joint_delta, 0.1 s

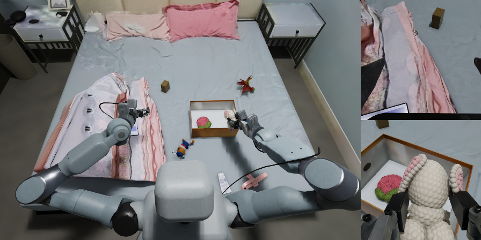R joints -64 -56 9 126 120 11 -8, 503 -289 213, 78 28 -56, 41 -90 13, 46. L joints 112 20 -101 -124 -140 30 -56, 543 215 288, 81 -12 -57, -13 -99 2, 101. Camera -92 5 1153, 53 -1 -85, -4 -100 -2

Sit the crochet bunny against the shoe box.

R531526420564434601544455
